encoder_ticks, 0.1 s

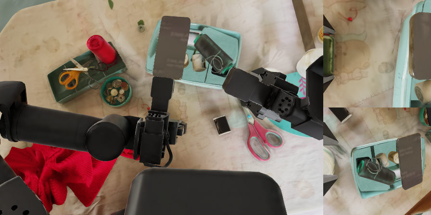R joints -86 -59 90 -145 -102 60 -42, 310 -94 143, 41 32 -85, 88 -39 28, 47. L joints -61 54 -108 -141 116 -3 82, 228 104 13, 26 -2 -97, -8 -100 0, 63. Camera 138 -2 864, 15 14 -98, 8 -99 -13
1069,1377,3077,401,882,2734,1571,47,1357,2660,818,443,3372,2013,2976,63

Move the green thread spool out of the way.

1069,1377,3077,401,882,2734,1571,46,1355,2661,819,440,3374,2013,2979,82
